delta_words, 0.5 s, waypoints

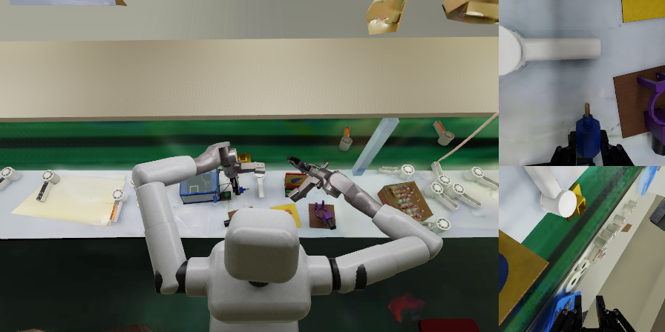R 180 1030 653, -52 49 70, -56 -81 16, 18. L -55 1159 574, 15 98 -10, 8 -11 -99, 28. Camera 1234, 0 85 52, 100 0 0

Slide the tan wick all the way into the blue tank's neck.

R left 2 up 1 near 1 tipaway 0 close 1 L right 3 down 31 near 8 tipaway 7 cw 14 tipleft 8 close 28
